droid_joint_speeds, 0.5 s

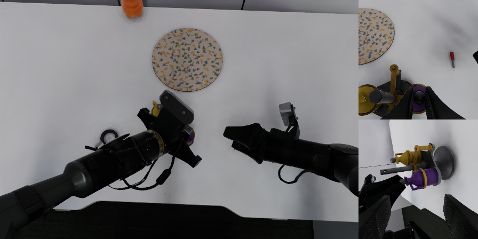R joints -4 101 -36 88 61 -56, 302 -141 149, 30 86 -42, -14 -39 -91, 60. L joints -49 102 -63 16 14 -22, 319 -31 145, 46 -46 -76, -67 -75 5, 13. Camera 104 -28 872, 31 1 -95, 4 -100 0

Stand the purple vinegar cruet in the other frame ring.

[0.00, 0.00, 0.00, 0.00, 0.00, 0.00, 0.39, 0.00, 0.00, -0.01, -0.04, 0.02, 0.02, 0.74]
